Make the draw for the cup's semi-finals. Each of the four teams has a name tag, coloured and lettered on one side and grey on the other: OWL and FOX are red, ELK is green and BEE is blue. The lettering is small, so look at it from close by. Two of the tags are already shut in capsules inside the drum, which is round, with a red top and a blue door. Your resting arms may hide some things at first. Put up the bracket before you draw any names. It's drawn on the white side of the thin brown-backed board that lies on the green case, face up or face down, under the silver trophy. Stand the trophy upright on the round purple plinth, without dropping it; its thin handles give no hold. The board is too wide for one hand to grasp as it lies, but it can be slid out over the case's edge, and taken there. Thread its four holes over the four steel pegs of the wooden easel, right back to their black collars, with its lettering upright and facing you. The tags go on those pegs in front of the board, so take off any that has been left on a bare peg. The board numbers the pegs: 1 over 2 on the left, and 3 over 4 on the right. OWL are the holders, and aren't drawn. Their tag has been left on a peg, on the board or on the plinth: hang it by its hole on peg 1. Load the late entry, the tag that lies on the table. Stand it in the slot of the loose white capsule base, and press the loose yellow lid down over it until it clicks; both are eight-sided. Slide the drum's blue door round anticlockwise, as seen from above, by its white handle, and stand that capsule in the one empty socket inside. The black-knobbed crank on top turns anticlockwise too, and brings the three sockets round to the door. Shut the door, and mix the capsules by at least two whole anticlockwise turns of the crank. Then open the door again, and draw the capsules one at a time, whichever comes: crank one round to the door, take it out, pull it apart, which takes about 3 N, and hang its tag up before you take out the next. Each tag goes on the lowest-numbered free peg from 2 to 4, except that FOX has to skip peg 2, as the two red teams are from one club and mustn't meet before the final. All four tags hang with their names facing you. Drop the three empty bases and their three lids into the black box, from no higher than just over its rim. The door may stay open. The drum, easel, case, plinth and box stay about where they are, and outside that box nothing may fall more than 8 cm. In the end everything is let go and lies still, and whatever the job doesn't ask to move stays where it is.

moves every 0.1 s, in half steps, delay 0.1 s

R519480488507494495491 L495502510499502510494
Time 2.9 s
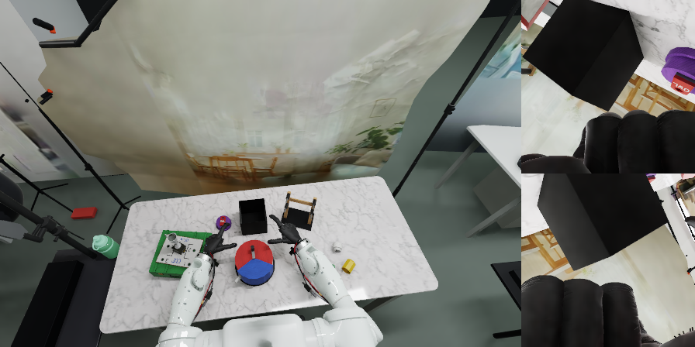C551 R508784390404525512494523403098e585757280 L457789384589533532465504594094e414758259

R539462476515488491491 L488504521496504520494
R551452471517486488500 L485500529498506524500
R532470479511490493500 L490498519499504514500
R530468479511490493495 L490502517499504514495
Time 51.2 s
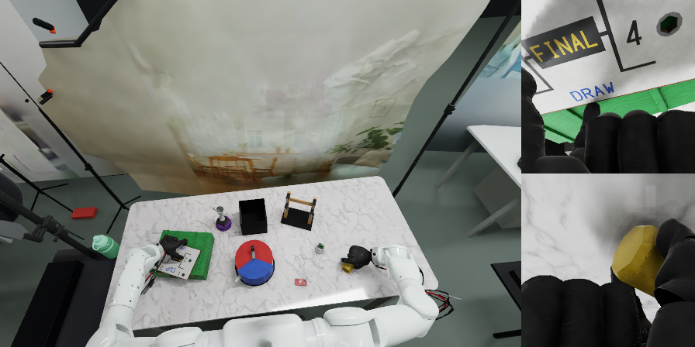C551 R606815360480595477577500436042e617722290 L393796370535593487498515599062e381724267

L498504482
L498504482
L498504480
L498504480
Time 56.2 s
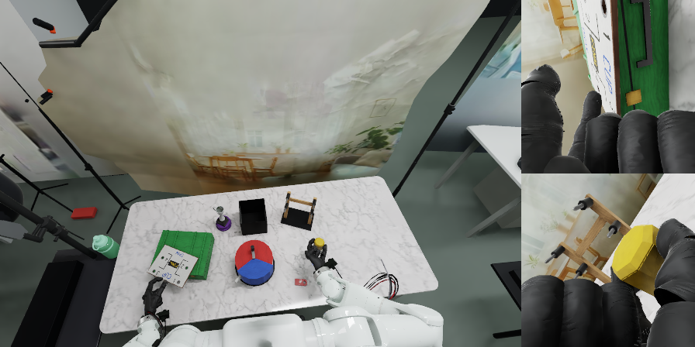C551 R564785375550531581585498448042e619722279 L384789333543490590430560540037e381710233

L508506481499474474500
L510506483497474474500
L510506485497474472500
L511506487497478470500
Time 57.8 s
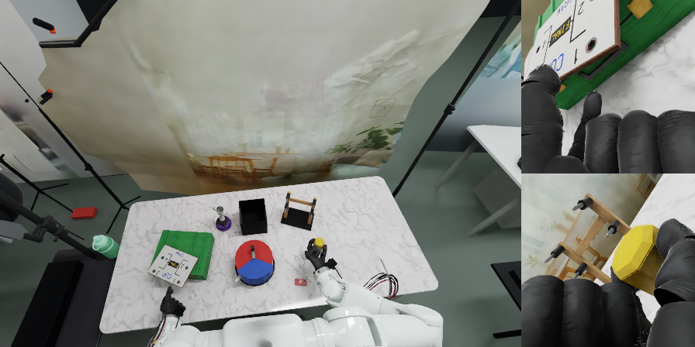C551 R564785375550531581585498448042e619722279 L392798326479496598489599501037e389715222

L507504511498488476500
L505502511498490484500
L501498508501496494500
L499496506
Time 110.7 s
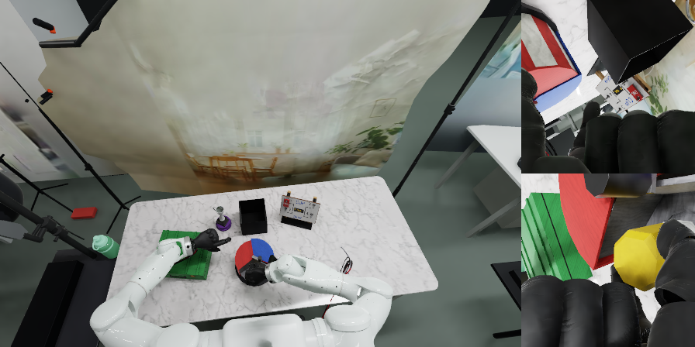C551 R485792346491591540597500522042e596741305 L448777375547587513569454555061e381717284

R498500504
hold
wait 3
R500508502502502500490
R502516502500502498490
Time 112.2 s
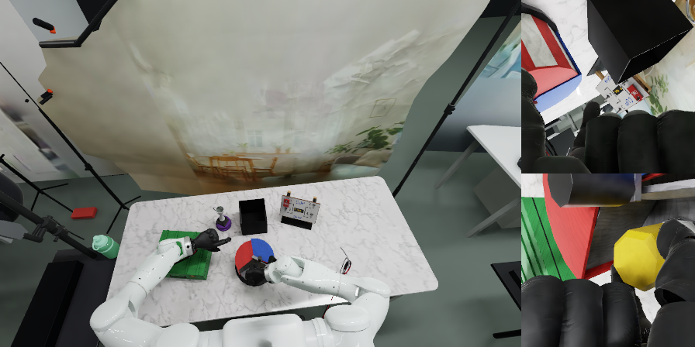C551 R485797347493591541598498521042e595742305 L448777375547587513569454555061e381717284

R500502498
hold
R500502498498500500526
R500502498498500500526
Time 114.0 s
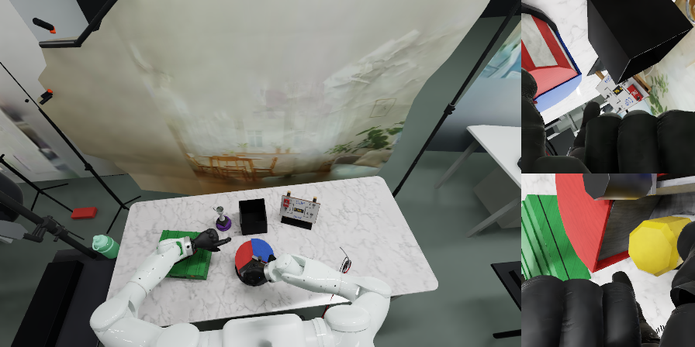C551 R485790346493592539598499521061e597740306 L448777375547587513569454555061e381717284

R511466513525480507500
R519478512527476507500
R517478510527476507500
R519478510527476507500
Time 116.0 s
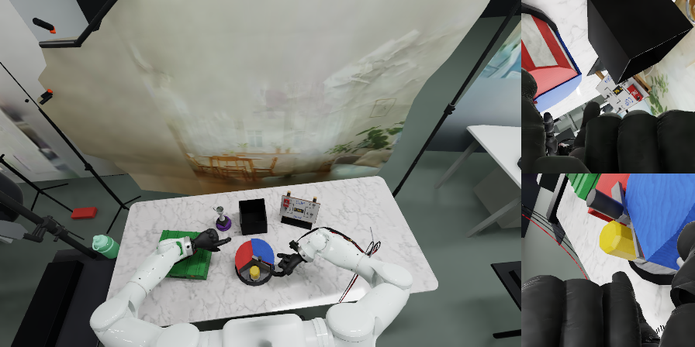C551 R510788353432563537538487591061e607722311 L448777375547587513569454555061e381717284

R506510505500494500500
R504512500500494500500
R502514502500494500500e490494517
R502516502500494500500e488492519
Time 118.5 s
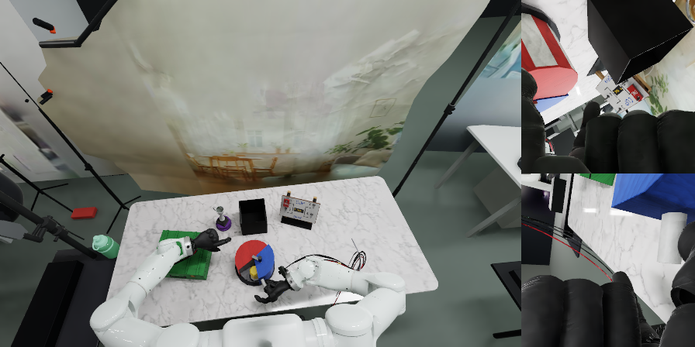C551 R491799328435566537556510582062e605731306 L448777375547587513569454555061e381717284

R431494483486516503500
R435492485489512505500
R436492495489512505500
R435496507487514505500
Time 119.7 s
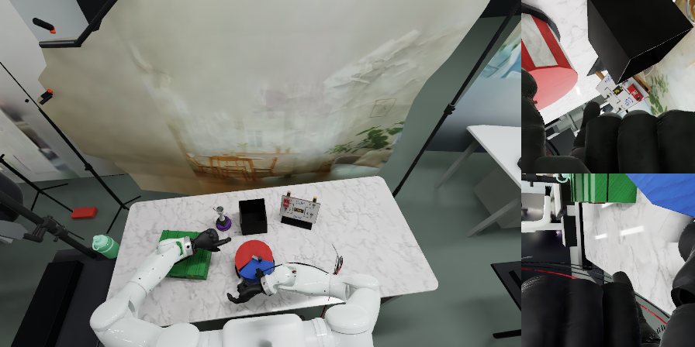C551 R464797329440570538571526565062e589744309 L448777375547587513569454555061e381717284

R487498511
R487500511498504500500
R487498511498504500500
R491498509
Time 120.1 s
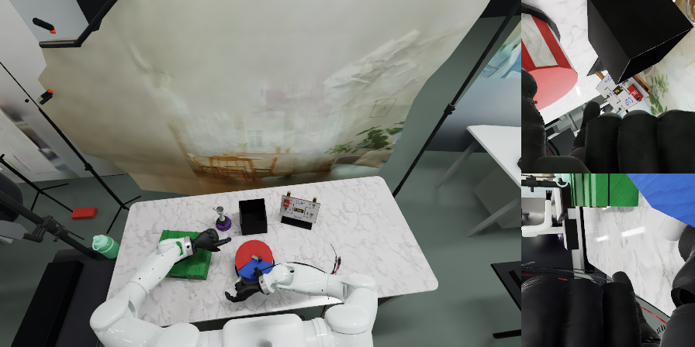C551 R461797330440571538573528563062e587744309 L448777375547587513569454555061e381717284

R495498506
R500498504
hold
hold
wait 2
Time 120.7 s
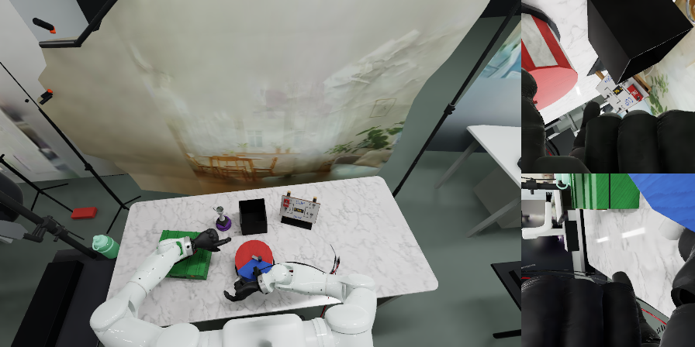C551 R461797331441571538573528562062e586745309 L448777375547587513569454555061e381717284

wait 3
R507500495 L481494504497492488500
R515502490 L463490508495482475500
R508476485 L447494511493476473500
R494450479 L449494509493478471500
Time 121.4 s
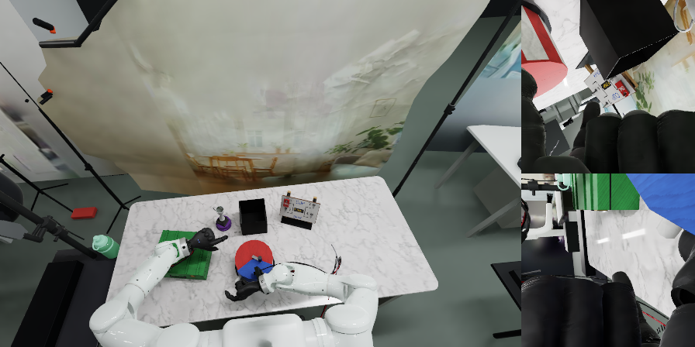C551 R462796331441571538574528562062e588744309 L444775376556581515559448561061e381717282

R493432487498506502500 L451492509493478471500
R502434500496514500500 L451494509491478473500
R515438512492524497500 L451492507493478473500
R520438516488532497500 L451492507493478471500
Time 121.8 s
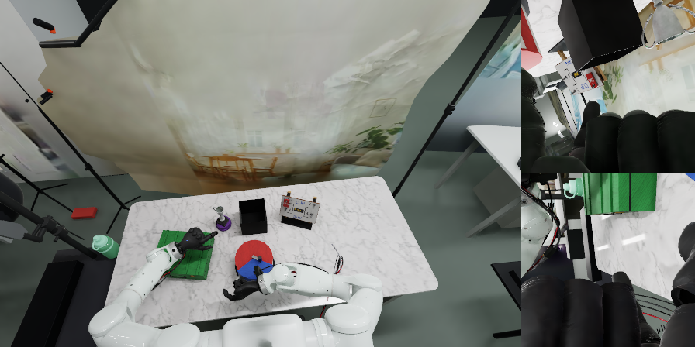C551 R462783331446573542580529553062e592742308 L434772378571567522534440573061e381719279

R526446519486534497500 L470500503496486483500
R526452519486532497500 L488504499498496496500
R528464523484532496500
R526470525484530496500
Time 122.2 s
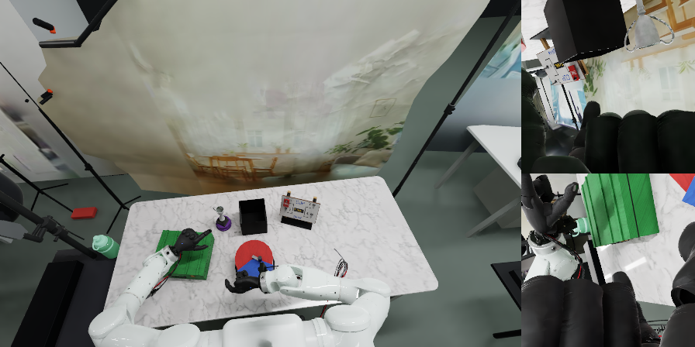C551 R468773336460579546591530528062e596742304 L430772378574562525525439576061e381720278

R527480527482530496500
R527484527482530496500
R527492529481530494500
R525496529478530496500
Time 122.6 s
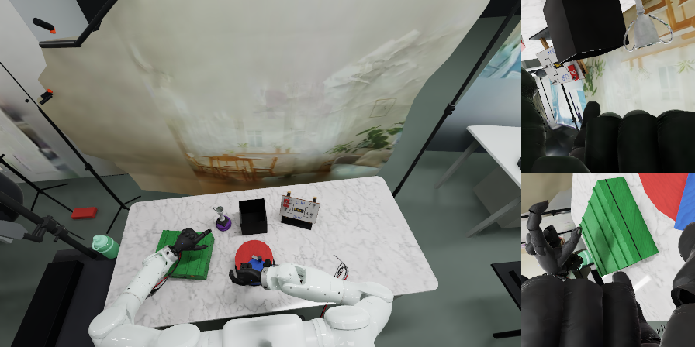C551 R474771342473587542596528503062e596743301 L430772378574562525525439575061e381720278

R525496533480530496500
R527498533480530496500
R521494534484528496500
R515494534488524497500
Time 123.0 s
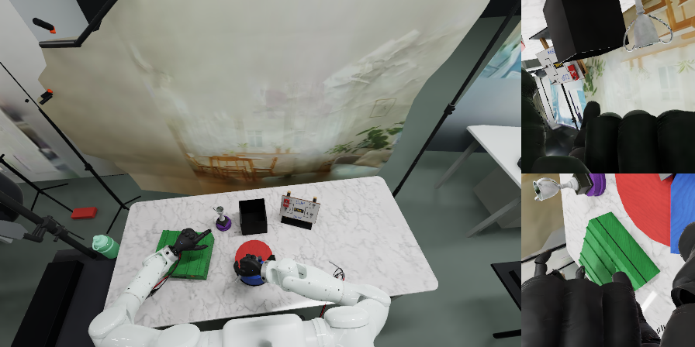C551 R479770348484592535595524481062e594746300 L430772378574562525525439575061e381720278

R511494529490518499500
R506498517494510499500
R503502514498508498500
R501506514498506498500
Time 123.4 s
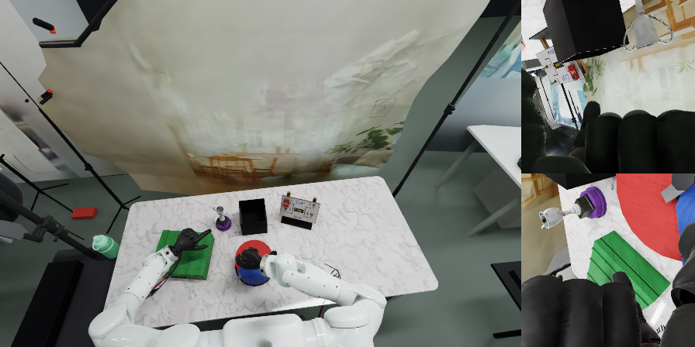C551 R481769354489594532593521469062e590748300 L430772378574562525525439575061e381720278

R500504516498506500500
R500504516
R498504516500506500500
R500504516500506500500e486510497
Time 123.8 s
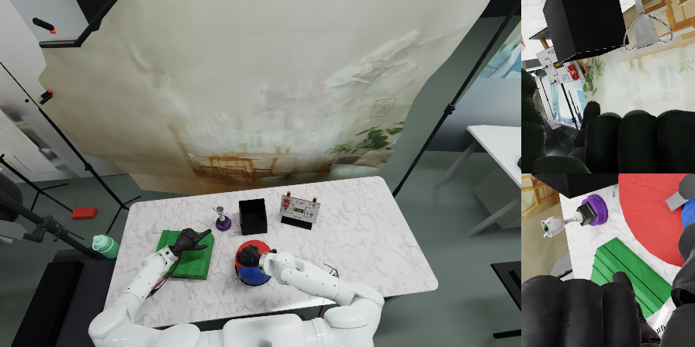C551 R482770356491594532592520466062e589749301 L430772378574562525525439575061e381720278

R499502514
R499504506
R500504500
R498504498
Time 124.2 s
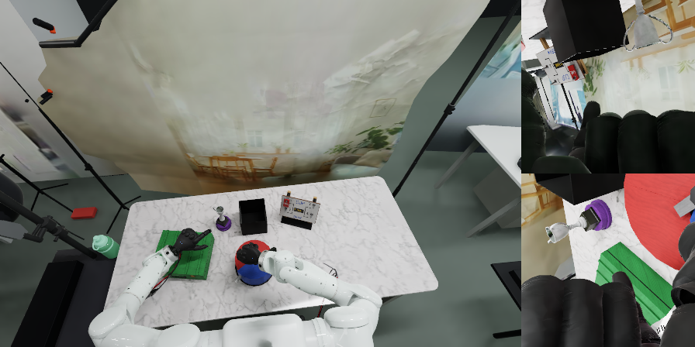C551 R482770359491594532591521464062e587750300 L430772378574562525525439575061e381720278

R498504498
R500504498
R500504498
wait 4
R498518500
R496536498
R500546496
R504544498
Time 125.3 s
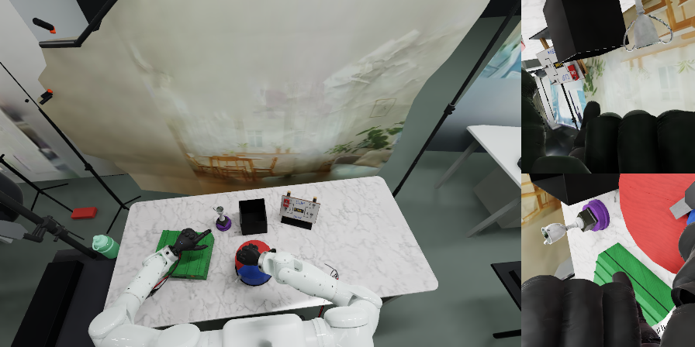C551 R481775359491594532591521464062e588750299 L430772378574562525525439575061e381720278

R515526510
R524512517
R532502542
R538500564
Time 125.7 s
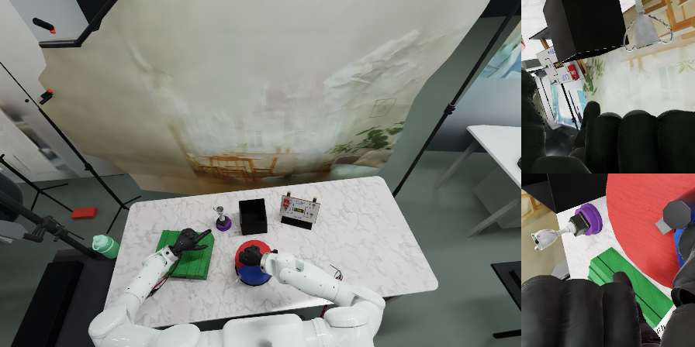C551 R484779361490595531591521465062e589749300 L430772378574562525525439575061e381720278

R516498578
R490496577
R481494548
R464494533
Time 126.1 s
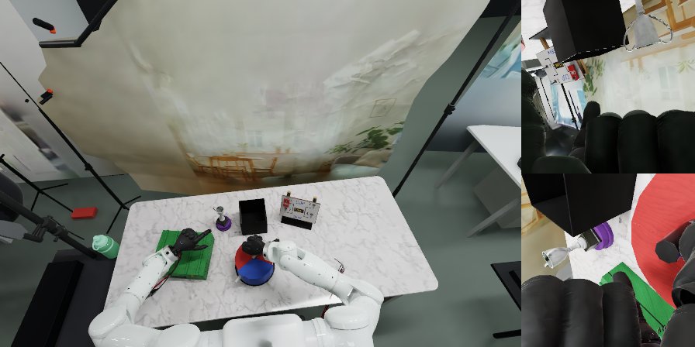C551 R486779373492595531591520464063e587747304 L430772378574562525525439575061e381720278

R443496526
R452494519
R452494499
R441500484
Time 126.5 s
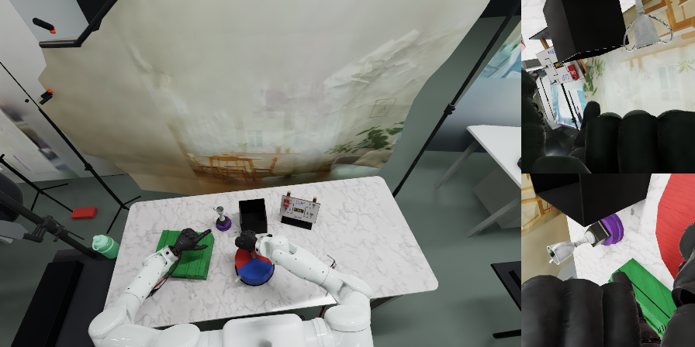C551 R478779378492594532591520463063e580749309 L430772378574562525525439575061e381720278

R450498481
R460496462
R467498448
R469498453
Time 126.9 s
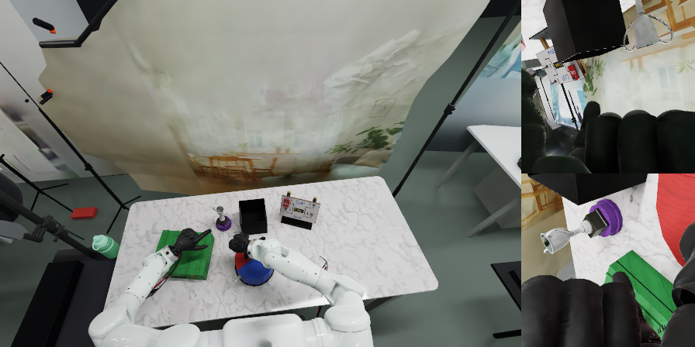C551 R469778372493594533591520462063e574751308 L430772378574562525525439575061e381720278

R490500443
R511500435
R509502449
R526504459
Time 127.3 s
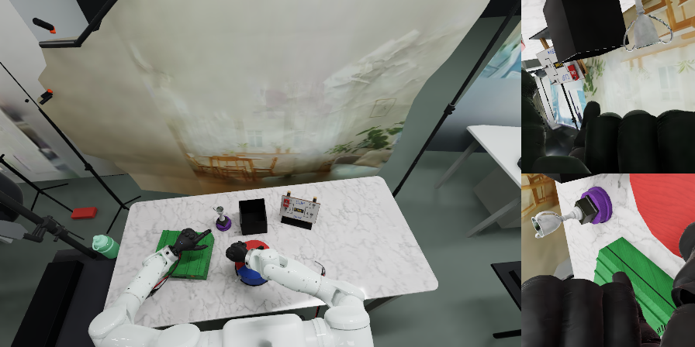C551 R468778363491594532591521464062e576753304 L430772378574562525525439575061e381720278

R552498465
R541500474
R545500495
R559496508
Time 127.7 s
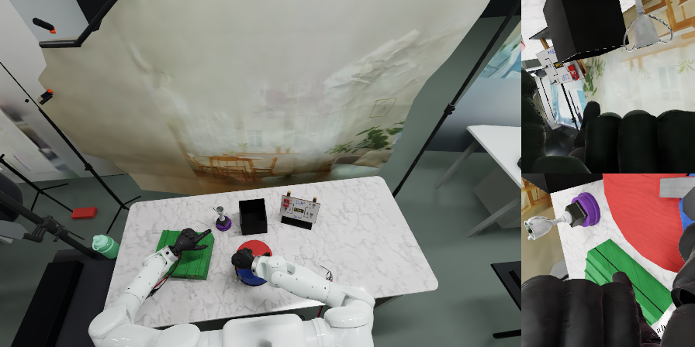C551 R477779357491595531591520464062e584751299 L430772378574562525525439575061e381720278

R549498509
R541498530
R537496546
R534498544
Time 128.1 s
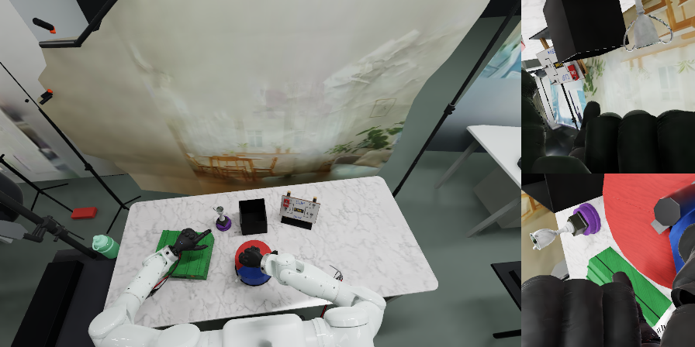C551 R485779361490595531591521465063e590748299 L430772378574562525525439575061e381720278

R516498556
R495496564
R496494554
R477494546
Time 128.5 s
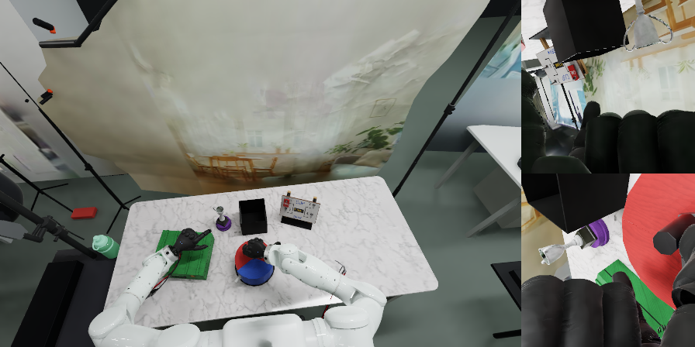C551 R487779372492594532591520464063e589747303 L430772378574562525525439575061e381720278

R453496543
R462494532
R454494513
R438500502
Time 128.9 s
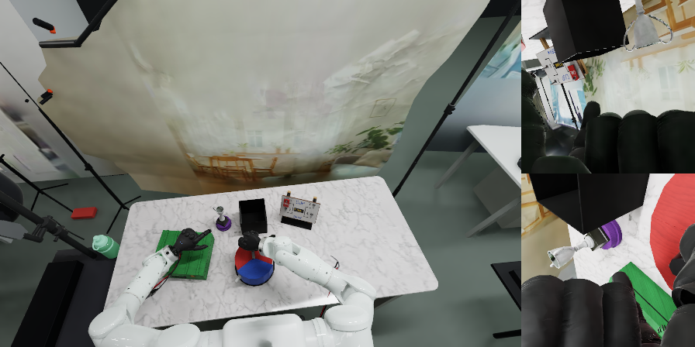C551 R480779377492594532591520463063e582748308 L430772378574562525525439575061e381720278

R448496497
R452494477
R454498463
R460498464
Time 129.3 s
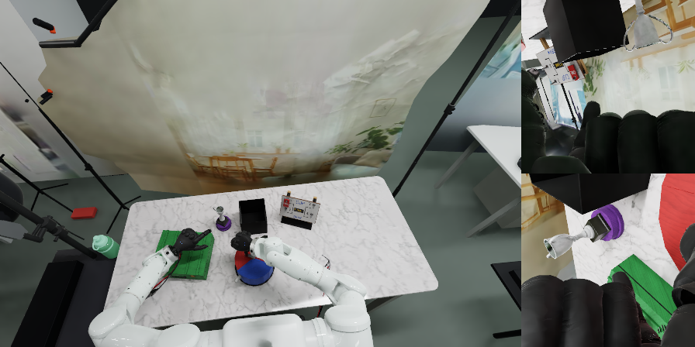C551 R471779375493594533591520463063e575750309 L430772378574562525525439575061e381720278

R477500447
R489500432
R491500447
R511502449
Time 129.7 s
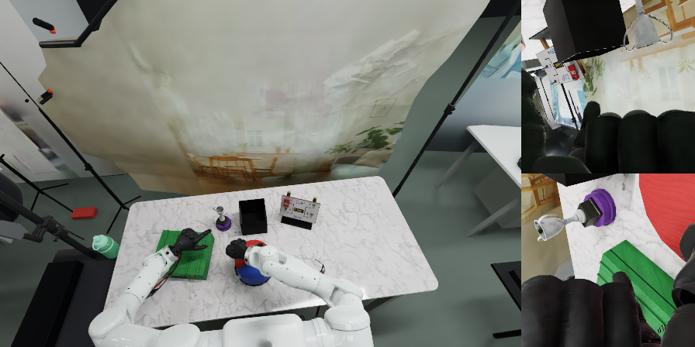C551 R467779364491594532591520464063e575752305 L430772378574562525525439575061e381720278

R537498452
R528500461
R541502476
R560498488
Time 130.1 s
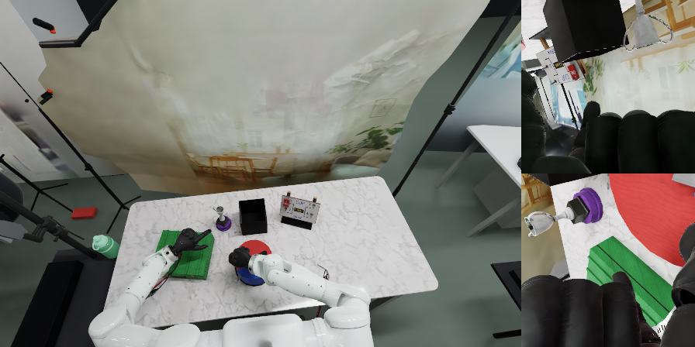C551 R473779358491594532591520464063e580753301 L430772378574562525525439575061e381720278

R547500493
R547500517
R551496531
R543496531
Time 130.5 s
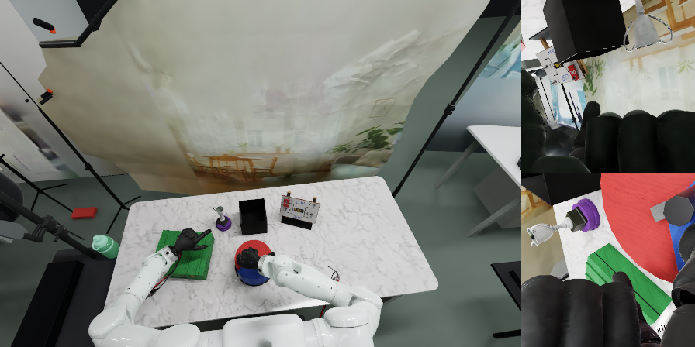C551 R483779359490595531591521465063e589749299 L430772378574562525525439575061e381720278

R527496547
R513496554
R515496552
R499496544
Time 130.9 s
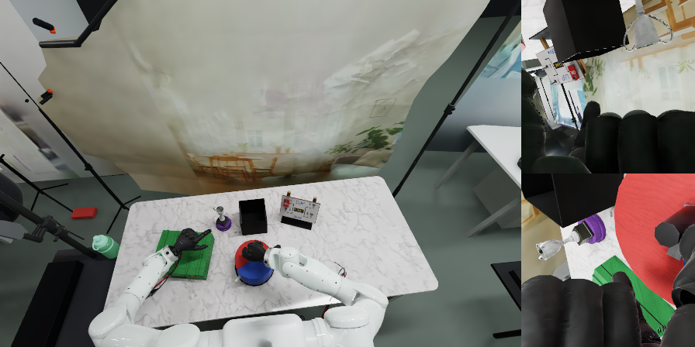C551 R488779368491594532591520464063e591747301 L430772378574562525525439575061e381720278

R484498535
R481496530
R483496524
R486496519
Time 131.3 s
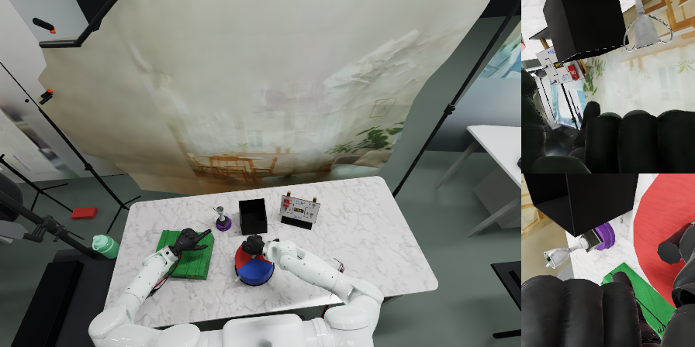C551 R486779373492595532591520464063e588747304 L430772378574562525525439575061e381720278

R489496513
R489496507
R485498505
R483498506
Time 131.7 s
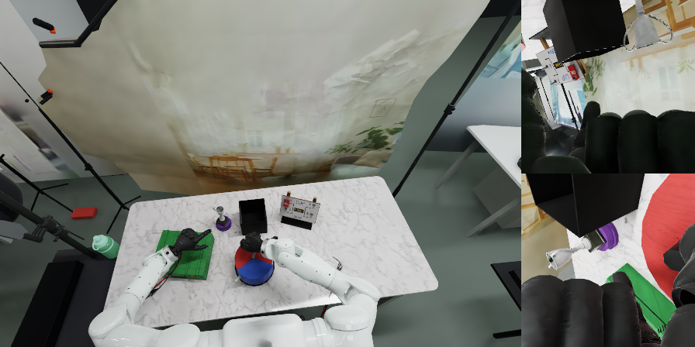C551 R484779375492595532591520463063e586747306 L430772378574562525525439575061e381720278

R483498506
R487496505
R490496503
R494496501
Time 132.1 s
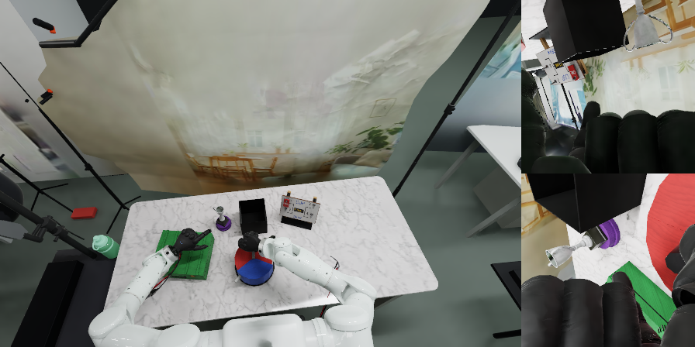C551 R481779376491595531591520464063e584748307 L430772378574562525525439575061e381720278

R496498502
hold
hold
R498496500
R498496500
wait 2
R502492500
R506486501
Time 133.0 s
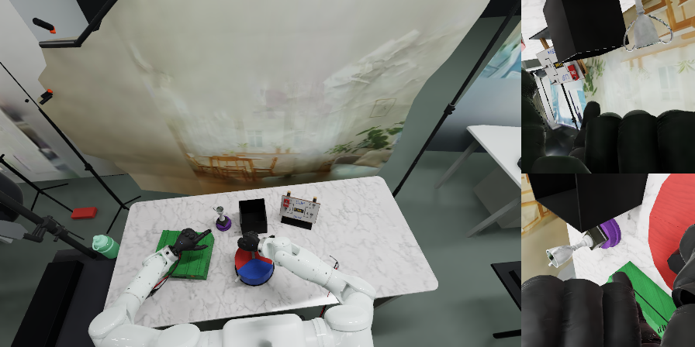C551 R481779376492595532591520464063e583748308 L430772378574562525525439575061e381720278

R504462498
R500442496
R478456476500488502500
R458484455498478504500
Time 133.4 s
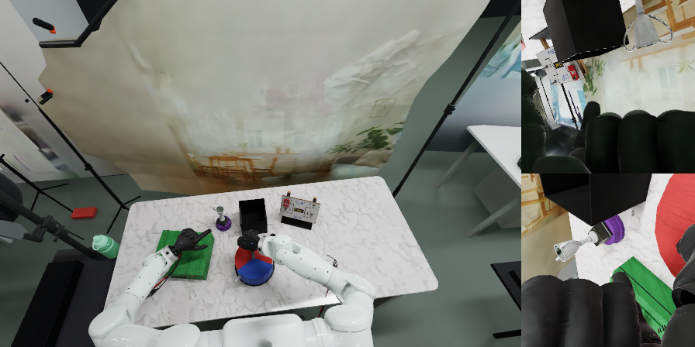C551 R481772375491595531592520465063e583747309 L430772378574562525525439575061e381720278

R457502449494476501500
R455506449496474502500
R453508451498472500500
R460514458496476498500
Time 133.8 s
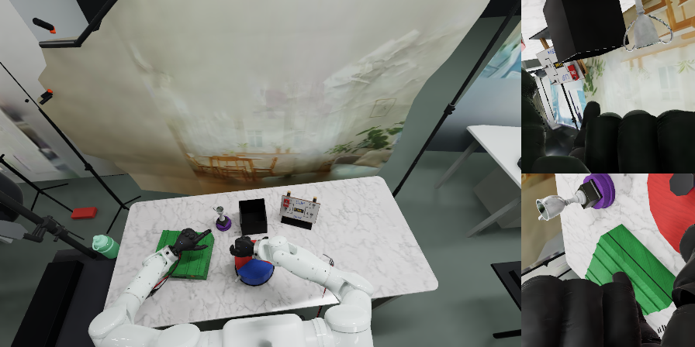C551 R470771363484595526596521484063e581746311 L430772378574562525525439575062e381720278

R458514461500472496500
R454520461503466492500
R452524463505464488500e473470551
R453522469507464487500e470460557
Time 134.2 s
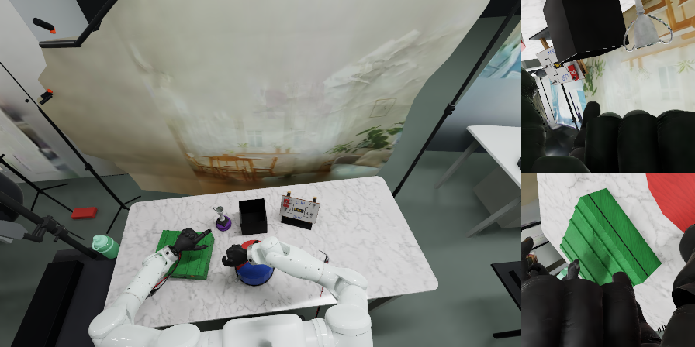C551 R462774356482596523598517503063e577745316 L430772378574562525525439575062e381720278

R460522478510464485500
R462524478510462485500
R466526478508464485500
R470526479508464483500e456444554
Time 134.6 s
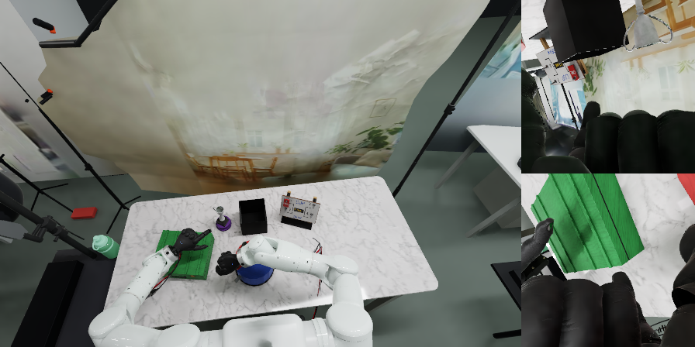C551 R454778350485596524595507530063e569737326 L430772378574562525525439575062e381720278

R476528477508464483500e454436554
R482528482508464481500
R488530479506466481500
R490528477504466480500
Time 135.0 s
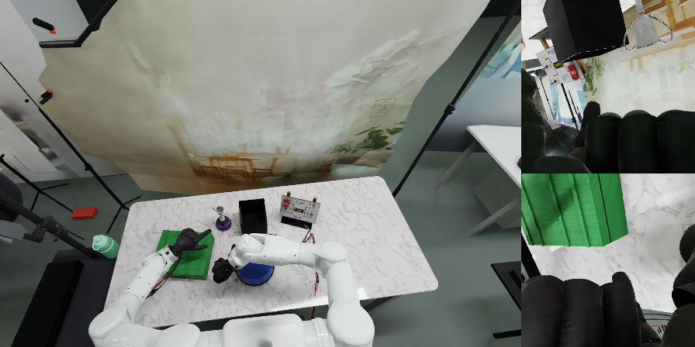C551 R449784344490596525584495554063e560727334 L430772378574562525525439575062e381720278

R497530476504466478500e443440528
R500530476504466478500e439434526
R504530480504468480500
R505526486504474482500
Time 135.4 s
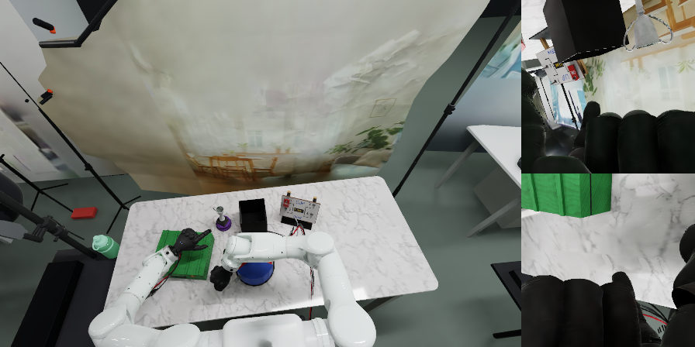C551 R447789338497597524567484573063e549717339 L430772378574562525525439575062e381720278

R503522488503480486500
R502512496503490492500
R502512500500494496500e482478502
R504514502500496496500e484478502
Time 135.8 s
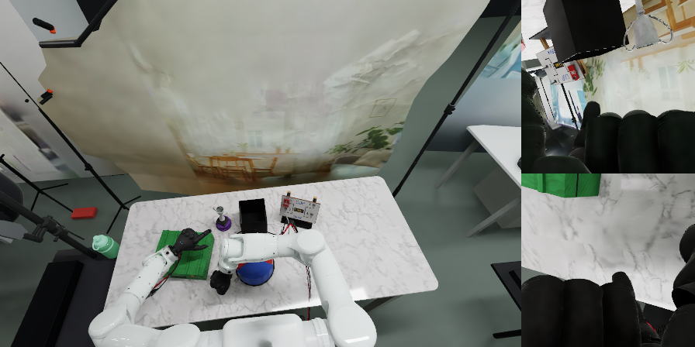C551 R448793335501597525556478580063e541713340 L430772378574562525525439575062e381720278

R506516503503494494500
R504514500500494496500
R502514498500494498500
R502514500500496496500
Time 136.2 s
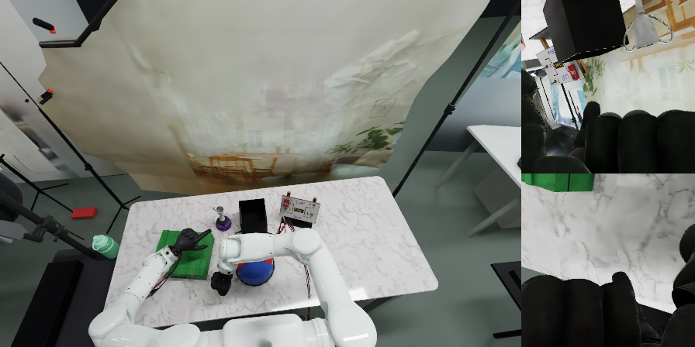C551 R448795335503597526552477582063e538710340 L430772378574562525525439575062e381720278

R502510500
hold
hold
hold
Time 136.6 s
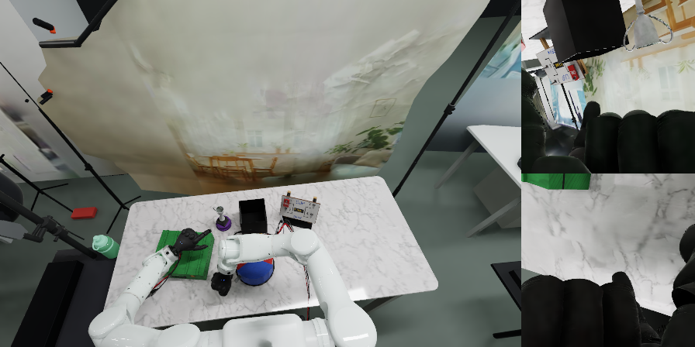C551 R449797335504596526550476583063e537710339 L430772378574562525525439575062e381720278

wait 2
R510526505
R519554508
R538546484500500502500
R551522459499498506500
R539504458497496506500
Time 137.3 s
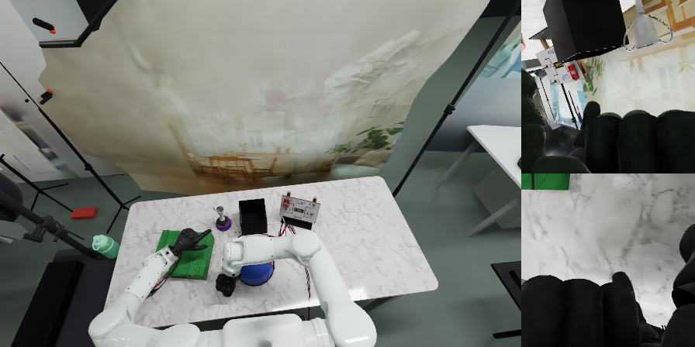C551 R455804333502596527551476583063e542713339 L430772378574562525525439575062e381720278

R542498460497496508500
R552496463499496510500
R556498466497496508500
R559498472497494508500
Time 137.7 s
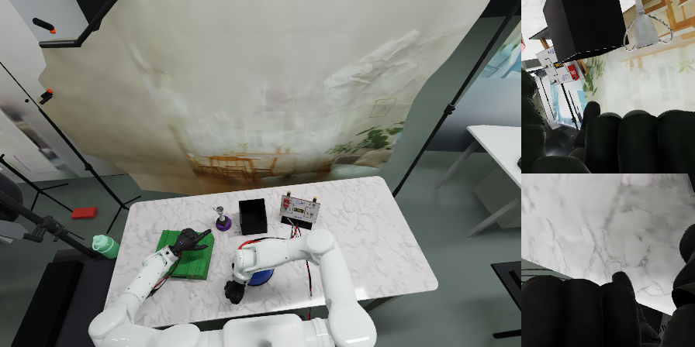C551 R464804326496596526550479584063e555714340 L430772378574562525525439575062e381720278

R567496479499494510500
R564496485499496508500
R565496493499496510500
R568494501499494512500
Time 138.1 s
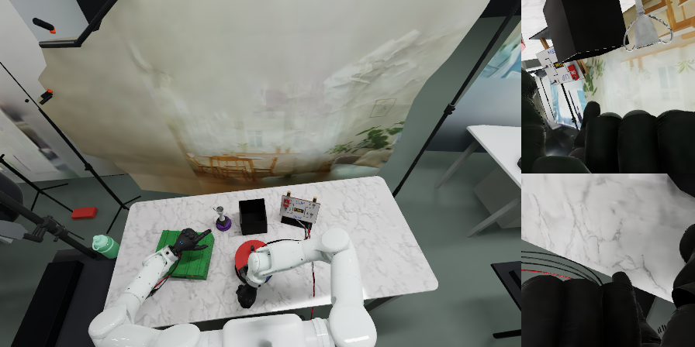C551 R475803323489596525548483586063e567712340 L430772378574562525525439575062e381720278

R566498507499496508500
R563496515499496508500
R566494521499496510500
R562498526499498508500
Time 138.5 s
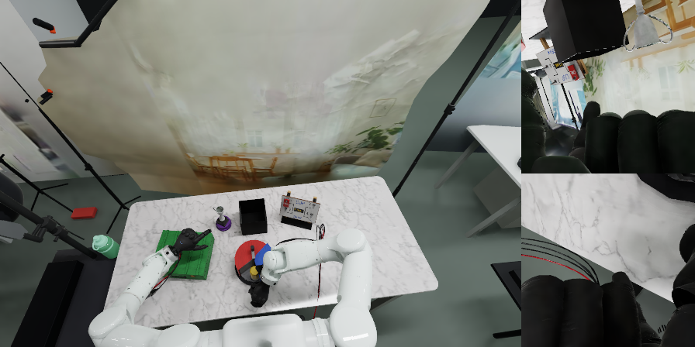C551 R487803325481595524545487588063e579709337 L430772378574562525525439575062e381720278

R555498534499498508500
R552496542499496508500
R551498548501498506500
R538498544501498506500
